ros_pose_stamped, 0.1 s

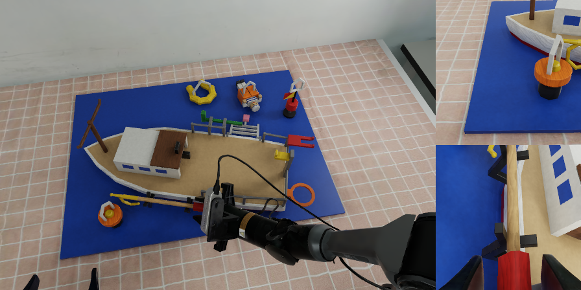R 284 12 89, 61 62 -49, 76 -26 60, 36. L 176 288 128, 93 -5 -35, -8 -100 -6, 101. Camera 14 24 779, 53 -10 -84, -19 -98 0
right_pose: {position: {x: 0.2836, y: 0.0116, z: 0.0890}, orientation: {x: -0.615, y: -0.606, z: -0.504, w: 0.010}}
right_gripper: {position: 0.0365}
left_pose: {position: {x: 0.1755, y: 0.2878, z: 0.1282}, orientation: {x: -0.821, y: 0.047, z: -0.569, w: 0.001}}
left_gripper: {position: 0.1014}

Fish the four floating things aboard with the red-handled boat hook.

right_pose: {position: {x: 0.2857, y: 0.0087, z: 0.0837}, orientation: {x: -0.615, y: -0.608, z: -0.503, w: 0.010}}
right_gripper: {position: 0.0361}
